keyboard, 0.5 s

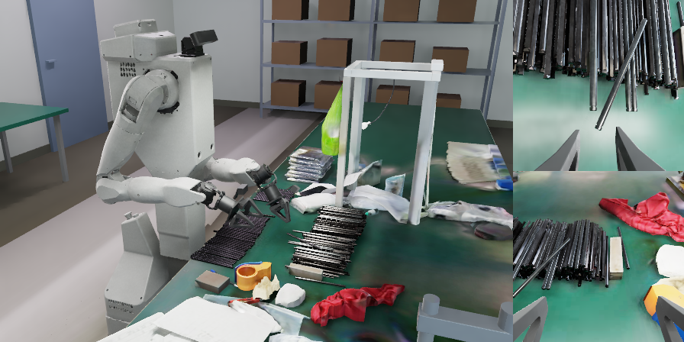R -2 736 1496, 88 36 -32, -35 2 -94, 89. L 121 800 1633, 48 75 -46, -33 -33 -88, 28. Camera 903, 0 34 94, 100 0 0

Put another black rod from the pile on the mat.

L> d35 f24 s17 e1
